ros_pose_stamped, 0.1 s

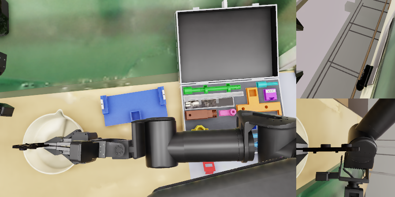R 235 305 159, 25 93 -26, 97 -24 6, 3. L 507 402 206, 82 -57 9, 56 75 -35, 62. Camera 190 50 904, 15 -3 -99, -22 -98 0
right_pose: {position: {x: 0.2351, y: 0.3046, z: 0.1591}, orientation: {x: -0.616, y: -0.503, z: -0.491, w: 0.356}}
right_gripper: {position: 0.0030}
left_pose: {position: {x: 0.5069, y: 0.4018, z: 0.2055}, orientation: {x: 0.086, y: 0.671, z: -0.343, w: 0.652}}
left_gripper: {position: 0.0615}

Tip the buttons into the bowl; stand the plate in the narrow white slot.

right_pose: {position: {x: 0.2353, y: 0.3058, z: 0.1600}, orientation: {x: -0.656, y: -0.447, z: -0.460, w: 0.399}}
right_gripper: {position: 0.0000}
left_pose: {position: {x: 0.5069, y: 0.4017, z: 0.2055}, orientation: {x: 0.086, y: 0.671, z: -0.343, w: 0.652}}
left_gripper: {position: 0.0616}
